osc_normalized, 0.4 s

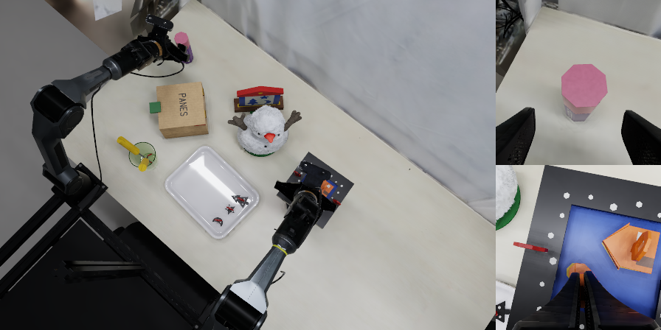R 425 -227 185, 38 14 -91, 33 -95 -1, 2. L 508 374 146, 61 20 -77, 31 -95 0, 70. Camera 170 -243 1273, 18 16 -97, 67 -74 0

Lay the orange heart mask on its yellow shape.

[-0.002, 0.001, 0.003, -0.001, 0.000, -0.005, 1.00, 0.008, -0.001, -0.011, 0.001, 0.002, 0.007, -0.41]
